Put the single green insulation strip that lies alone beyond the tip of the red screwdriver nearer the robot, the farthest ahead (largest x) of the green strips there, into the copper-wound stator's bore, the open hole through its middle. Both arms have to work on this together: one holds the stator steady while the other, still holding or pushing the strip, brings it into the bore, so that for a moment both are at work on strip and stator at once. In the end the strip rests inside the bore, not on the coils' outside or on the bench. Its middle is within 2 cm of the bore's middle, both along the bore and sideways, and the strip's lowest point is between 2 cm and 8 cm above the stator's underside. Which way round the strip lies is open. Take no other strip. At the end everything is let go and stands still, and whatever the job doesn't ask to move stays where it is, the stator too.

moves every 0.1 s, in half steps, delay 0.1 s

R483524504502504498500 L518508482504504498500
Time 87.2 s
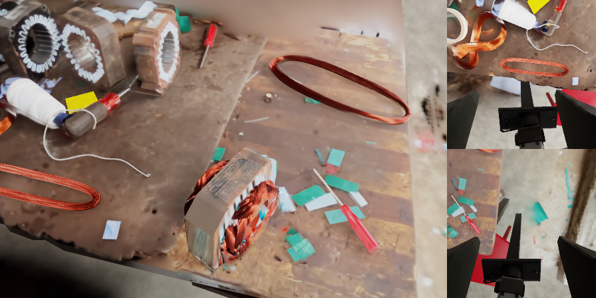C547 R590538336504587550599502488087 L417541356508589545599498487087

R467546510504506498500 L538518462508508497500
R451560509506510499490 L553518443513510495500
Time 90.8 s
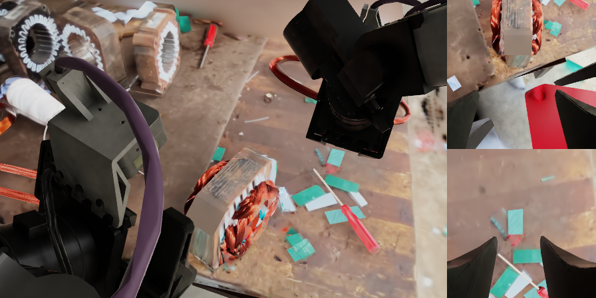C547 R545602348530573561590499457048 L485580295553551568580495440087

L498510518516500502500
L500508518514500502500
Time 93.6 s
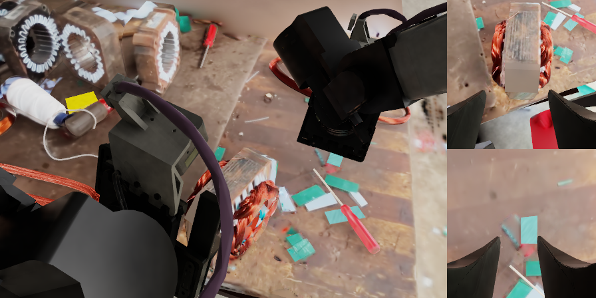C547 R542607352528571564590502457041 L492587306551541575583499444070

R518532482492502495500 L512516503498506504500
R520534480492502495500 L511516505498506504500
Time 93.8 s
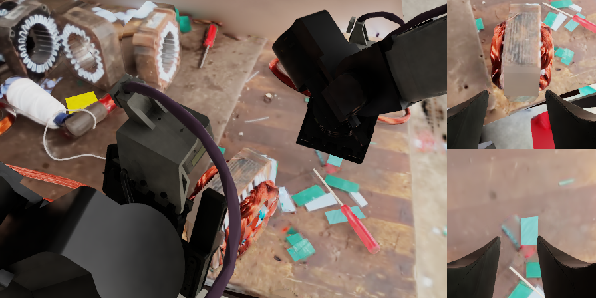C547 R542608352528572564590502457041 L493587307551541575583500444065

R520532480492502495500 L508516503497506506500
R520528480492502495500 L504512498497508506500
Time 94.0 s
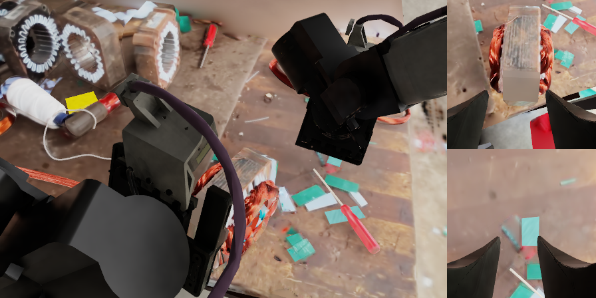C547 R542609352528572564590502457041 L494588308551541576583500444065

R520524480492502495500 L505510494496508504500
R520522480494502495500 L503508492496506504500
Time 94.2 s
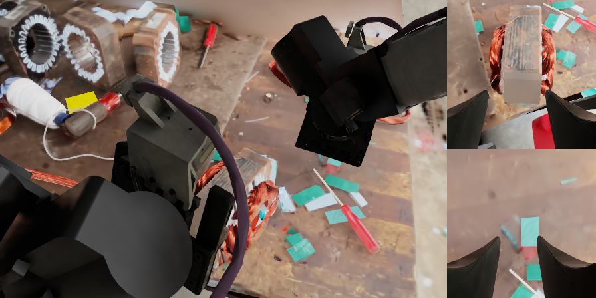C547 R542609352528572564590502457041 L494588309551541575582501443065

R520522480494502495500 L503506492496506502500
R518516486494502497500 L505504492496504502500
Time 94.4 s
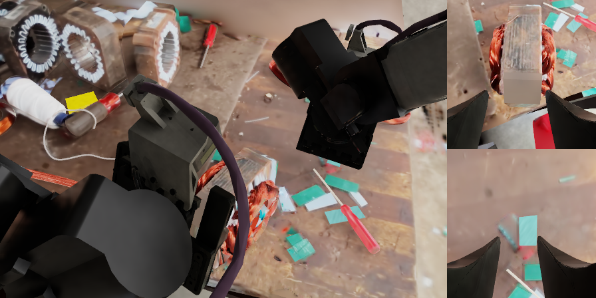C547 R543610351529572563590501457041 L494589309551542575582501443065

R511508493 L503506492496504502500
R506504497 L503504492
